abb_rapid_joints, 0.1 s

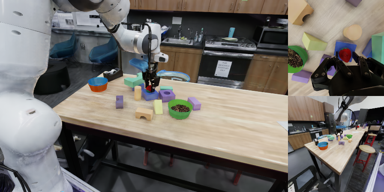R joints -5 20 0 -109 0 131 24, 622 -62 55, 0 0 -100, 50 86 0, 55. Camera -141 -401 478, 78 38 -49, 45 -89 2
MoveAbsJ [-5.5,20.2,-0.3,-109.3,0.4,130.9,23.8], vmax, fine, tool0;
g_MoveTo 55.4;

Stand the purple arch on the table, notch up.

MoveAbsJ [-5.5,18.4,-0.4,-108.8,0.3,128.5,23.8], vmax, fine, tool0;
g_MoveTo 66.3;
